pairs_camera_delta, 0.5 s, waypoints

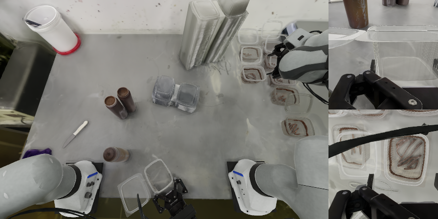R 525 -223 680, 2 -6 100, -3 100 6, 87. L -11 320 617, -52 -62 59, 83 -52 20, 83. Camera 717, 0 -35 -94

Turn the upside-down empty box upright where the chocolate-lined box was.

R: position x=+0 y=+1 z=+0 rotation rx=+0.2 ry=+0.1 rz=+0.8 grip=+1 | L: position x=+5 y=+10 z=+9 rotation rx=-2.0 ry=+1.1 rz=-0.5 grip=+1
